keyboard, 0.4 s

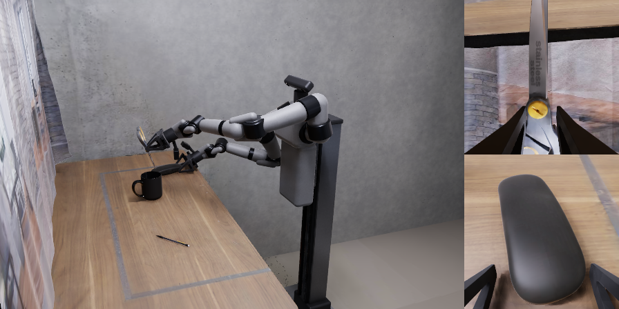R -278 828 2064, -85 45 -29, -33 0 95, 85. L -362 604 1742, -88 45 -14, 16 0 -99, 27. Base. Camera 845, 0 34 94, 100 0 0

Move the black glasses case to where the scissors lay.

R> d1 f2 w2 e1 x1 L> a1 f1 w5 e2 j1 x27
